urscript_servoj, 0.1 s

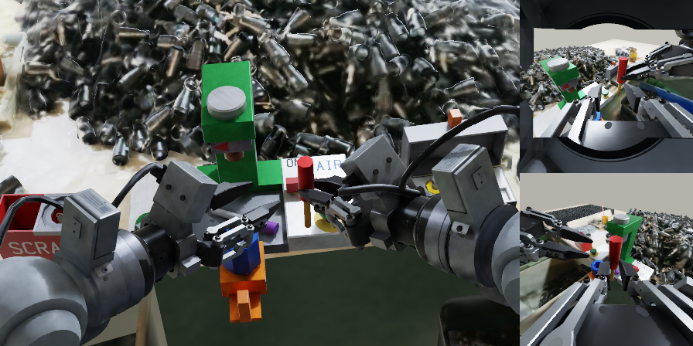R joints 38 24 -66 122 98 -22 15, 550 -57 218, 70 60 -39, 65 -76 0, 17. L joints 5 -40 17 -120 -81 41 -12, 537 1 229, 63 -71 -31, -74 -67 0, 43. Camera -4 -1 850, 68 0 -73, -8 -99 -7
servoj([0.6617, 0.4218, -1.1546, 2.1210, 1.7177, -0.3805, 0.2625]) # right
rq_move(210) # right
servoj([0.0890, -0.6988, 0.2923, -2.0989, -1.4065, 0.7074, -0.2167]) # left
rq_move(145) # left

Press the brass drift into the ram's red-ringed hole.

rq_move(255) # right
servoj([-0.2656, -0.6735, 0.5425, -2.0771, -1.6638, 0.7221, -0.3223]) # left
rq_move(170) # left
